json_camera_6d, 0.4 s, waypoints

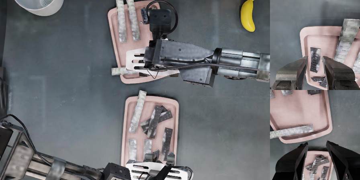R 60 -52 783, 4 5 100, 100 3 -4, 34. L 80 175 823, 29 -20 94, -96 -5 29, 28. Camera 854, -3 -5 -100
{"right": {"position": [0.060, -0.052, 0.783], "rotation": [0.028, -0.999, 0.046, 0.999, 0.026, -0.043], "gripper": 0.034}, "left": {"position": [0.080, 0.175, 0.823], "rotation": [0.009, 0.978, 0.209, -0.957, -0.052, 0.286], "gripper": 0.028}}

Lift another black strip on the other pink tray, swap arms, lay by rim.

{"right": {"position": [0.061, -0.039, 0.784], "rotation": [0.029, -0.999, 0.046, 0.999, 0.027, -0.043], "gripper": 0.034}, "left": {"position": [0.079, 0.176, 0.812], "rotation": [0.009, 0.978, 0.209, -0.957, -0.052, 0.286], "gripper": 0.027}}
